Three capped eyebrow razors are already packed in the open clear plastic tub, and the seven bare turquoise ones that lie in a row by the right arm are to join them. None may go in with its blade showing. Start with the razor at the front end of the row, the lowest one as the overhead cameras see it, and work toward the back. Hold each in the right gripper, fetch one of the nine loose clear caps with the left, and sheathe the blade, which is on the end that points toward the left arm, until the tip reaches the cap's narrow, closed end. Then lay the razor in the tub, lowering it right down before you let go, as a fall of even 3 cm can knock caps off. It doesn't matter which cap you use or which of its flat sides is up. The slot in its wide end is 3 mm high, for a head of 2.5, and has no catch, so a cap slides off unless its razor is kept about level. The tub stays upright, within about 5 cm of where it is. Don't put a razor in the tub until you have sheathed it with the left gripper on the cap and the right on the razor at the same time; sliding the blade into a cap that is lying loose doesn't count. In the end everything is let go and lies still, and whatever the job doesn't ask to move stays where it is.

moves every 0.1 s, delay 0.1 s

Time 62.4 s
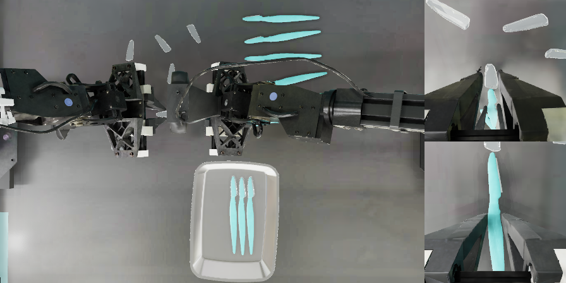C589 R494708266459591502505501600009 L477710266538592501498500600013

R498501499
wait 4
R500500500
R500501500 L500499500
R500502500
R500503500 L501499500
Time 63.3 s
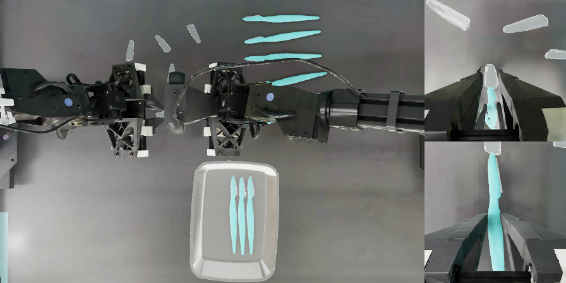C589 R493708266459591502505501600009 L477710266538592501498500600012

R501502500 L502499500500500499490
L503498499500499498490
L503498500
L503498500
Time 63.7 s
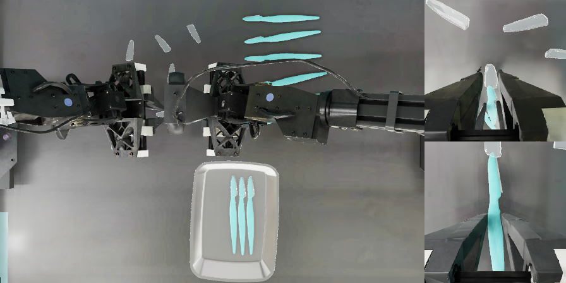C589 R493708266458591502505500600009 L478710266539592501498499600012

R502501500 L502498499
R502501500 L502498499
L502498499
L502498499
L502498499
